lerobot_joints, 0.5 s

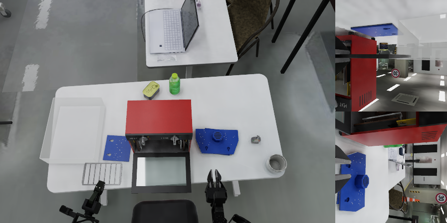R joints 24 -47 42 -112 -24 -21 -50, 338 -215 125, 98 -5 -18, -5 -100 0, 16. L joints 33 53 -26 -99 129 -9 -45, 323 292 86, 94 -35 1, 0 1 100, 5. Camera 49 -25 1329, 45 0 -89, -5 -100 -2
{"right_j1.pos": 23.6, "right_j2.pos": -46.6, "right_j3.pos": 41.7, "right_j4.pos": -111.7, "right_j5.pos": -24.0, "right_j6.pos": -21.2, "right_j7.pos": -49.6, "right_grip.pos": 15, "left_j1.pos": 33.0, "left_j2.pos": 53.0, "left_j3.pos": -25.9, "left_j4.pos": -98.8, "left_j5.pos": 128.9, "left_j6.pos": -8.6, "left_j7.pos": -44.6, "left_grip.pos": 5}

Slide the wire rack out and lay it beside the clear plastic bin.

{"right_j1.pos": 15.9, "right_j2.pos": -34.1, "right_j3.pos": 44.2, "right_j4.pos": -110.1, "right_j5.pos": -20.0, "right_j6.pos": -9.9, "right_j7.pos": -49.3, "right_grip.pos": 14, "left_j1.pos": 30.5, "left_j2.pos": 53.5, "left_j3.pos": -25.7, "left_j4.pos": -83.1, "left_j5.pos": 132.1, "left_j6.pos": 1.0, "left_j7.pos": -54.3, "left_grip.pos": 0}
